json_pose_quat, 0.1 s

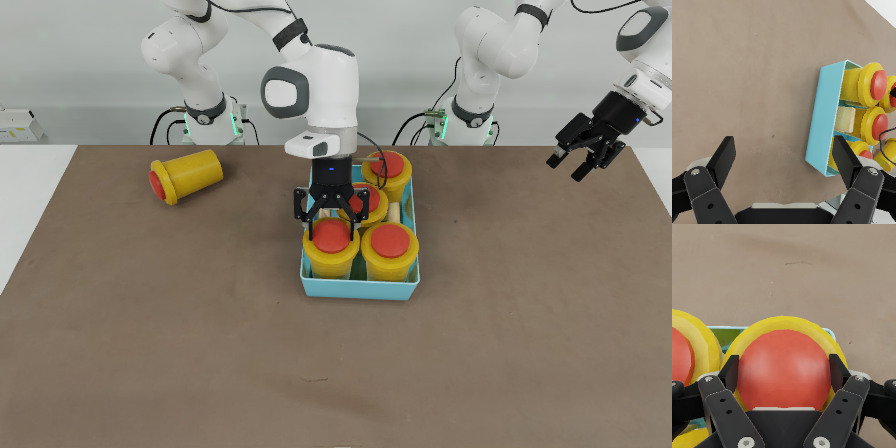R 595 -23 165, 56 0 -83, -2 -100 -1, 76. L 494 427 246, 32 -50 -81, 12 -82 56, 88. Camera 1077 -23 868, -59 1 -81, 0 100 1
{"right": {"position": [0.595, -0.023, 0.165], "rotation": [0.002, -0.956, 0.011, -0.294], "gripper": 0.076}, "left": {"position": [0.494, 0.427, 0.246], "rotation": [0.279, 0.944, 0.106, 0.138], "gripper": 0.088}}

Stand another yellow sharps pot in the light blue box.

{"right": {"position": [0.598, -0.020, 0.163], "rotation": [0.001, -0.955, 0.021, -0.297], "gripper": 0.035}}
